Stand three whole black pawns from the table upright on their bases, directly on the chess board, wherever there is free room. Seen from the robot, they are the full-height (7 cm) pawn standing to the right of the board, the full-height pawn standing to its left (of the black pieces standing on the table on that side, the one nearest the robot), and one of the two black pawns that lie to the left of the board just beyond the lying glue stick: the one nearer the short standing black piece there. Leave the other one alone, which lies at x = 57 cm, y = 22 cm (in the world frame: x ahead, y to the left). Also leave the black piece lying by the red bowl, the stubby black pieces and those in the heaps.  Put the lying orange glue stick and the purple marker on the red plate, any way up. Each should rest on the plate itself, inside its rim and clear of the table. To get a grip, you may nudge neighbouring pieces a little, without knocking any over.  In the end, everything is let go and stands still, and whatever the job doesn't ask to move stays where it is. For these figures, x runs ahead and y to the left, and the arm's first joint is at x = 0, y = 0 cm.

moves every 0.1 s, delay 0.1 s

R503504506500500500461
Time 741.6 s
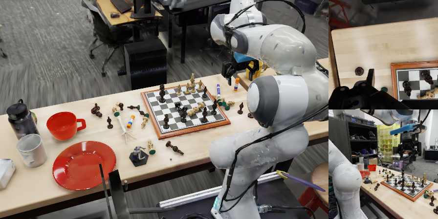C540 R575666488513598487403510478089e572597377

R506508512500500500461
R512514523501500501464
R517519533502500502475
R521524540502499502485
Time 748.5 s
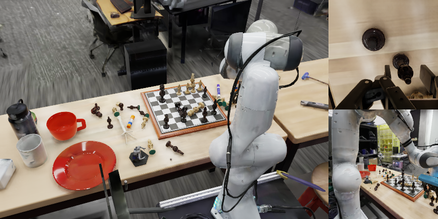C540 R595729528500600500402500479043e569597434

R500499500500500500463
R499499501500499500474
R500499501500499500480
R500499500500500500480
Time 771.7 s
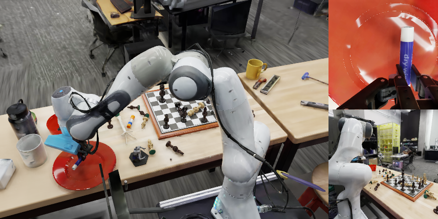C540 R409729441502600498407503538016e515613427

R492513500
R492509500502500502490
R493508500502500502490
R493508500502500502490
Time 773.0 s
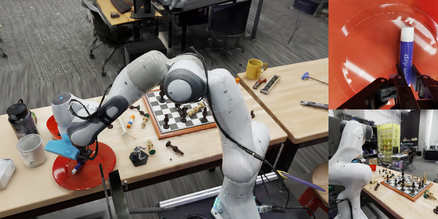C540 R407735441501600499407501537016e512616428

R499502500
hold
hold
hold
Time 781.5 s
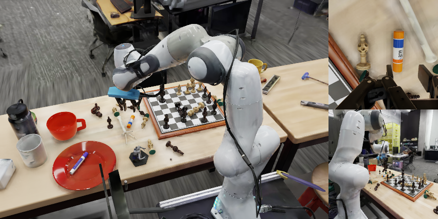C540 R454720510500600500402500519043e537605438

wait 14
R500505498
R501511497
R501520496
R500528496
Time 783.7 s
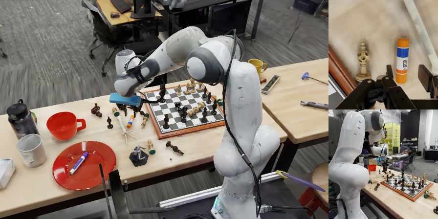C540 R455727507499600499402500518043e536606439

R497522505
R498520506
R498518506
R498516506
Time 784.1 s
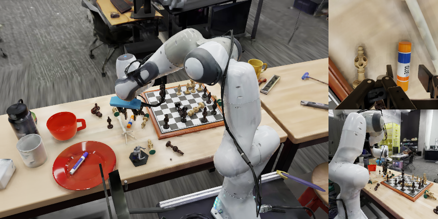C540 R455731506499600499402499518043e535607441

R498516506
R498516507
R499516507
R499513507
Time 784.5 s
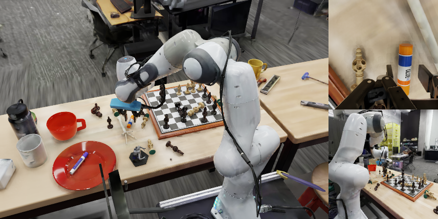C540 R454734506499600498402499518043e534608442

R499511507
R499508507
R499507507
R499507507
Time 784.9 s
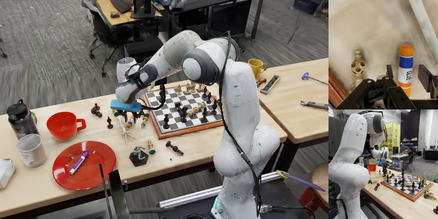C540 R454735506499600498402499518043e533608442

R499507507
R499507506
R498505505
R497502504
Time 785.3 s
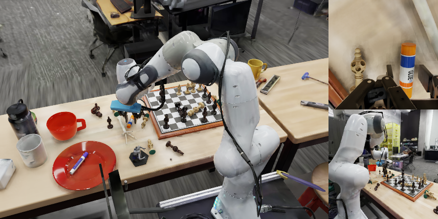C540 R455737507500600500402500519043e533609443

R497500503
R498499502
hold
hold
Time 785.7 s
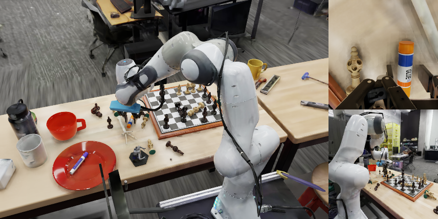C540 R454737508500600500402500519043e532610443

hold
hold
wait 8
R501499499499500499460
R501499499499500500460
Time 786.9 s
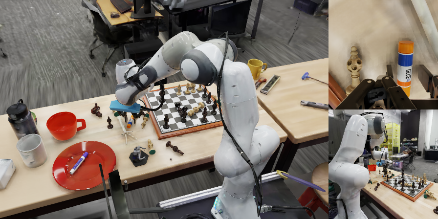C540 R454737508500600500402500519040e532610443

R500499500500500500460
R499499500500500500471
R499499501500500500481
R499499501500500500481
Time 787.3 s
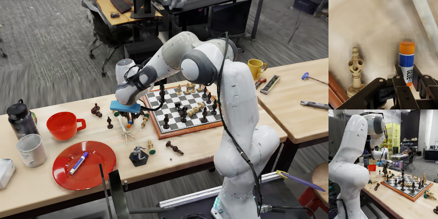C540 R454737508500600500402500519019e532609443

R499499500500500500481
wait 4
R500492500
R500484500
R499472498
R499461496
R495456485
R491456474
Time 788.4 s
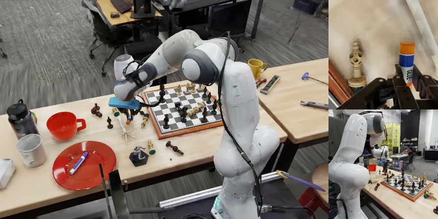C540 R453729509501600501402501519019e533608441

R486465463499502501490
R484474455499503501490
R483484451499505501490
R485490450498505501490
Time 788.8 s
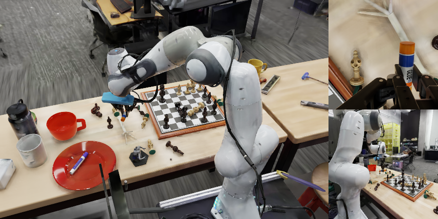C540 R447720499501600501402501520019e534604435

R486495450498505501490
R487497451499505501490
R487497451499506501490
R487498451499506501490
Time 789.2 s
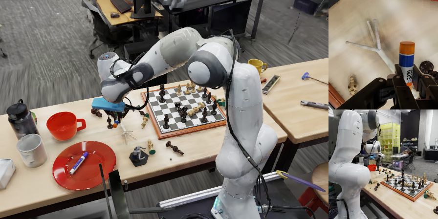C540 R440719486502600500403501524019e533603431

R487497451499506502490
R487498452500505502490
R487498453500505501490
R486498453500505501490
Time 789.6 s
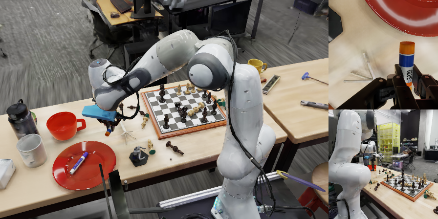C540 R435719474502600500404502528019e532603428

R486498454500505501490
R486498455500505501490
R486500456500505501490
R486501457501505501490
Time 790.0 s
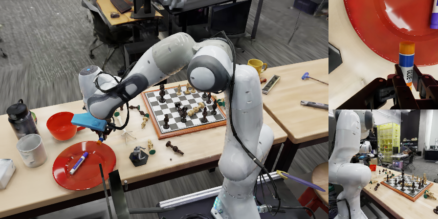C540 R429719460501600499405501532019e531603425

R485505458501505501490
R484508458501505500490
R484515460500504500490
R483521463500503500490
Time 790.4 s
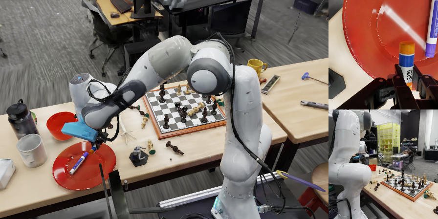C540 R424719446501600500407501536019e528603423

R486519476
R486522483
R486523489500501503490
R486523491500501503490
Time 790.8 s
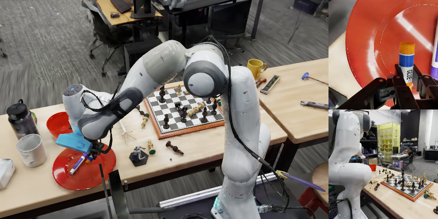C540 R422724438503600500407503537019e525605422

R488523493500501503490
R489521495
R490518497
R491515498
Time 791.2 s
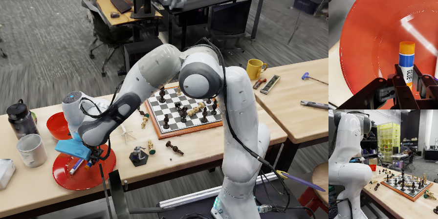C540 R420730436503600500407503538019e522607423

R492511499
R492510499
R493511500501500503490
R493512500501500503490
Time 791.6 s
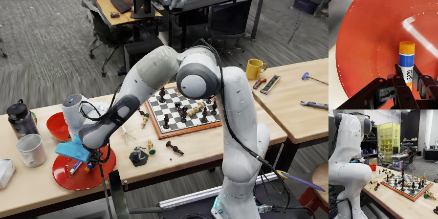C540 R420733436503600499407503538019e521608424

R493511500
R494509500
R494506501
R494504501
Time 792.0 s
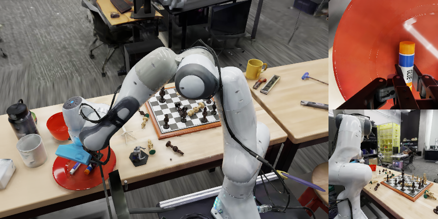C540 R420735436503600500407503537019e520609424

R494504501
R494503501
R496504500
R498503500
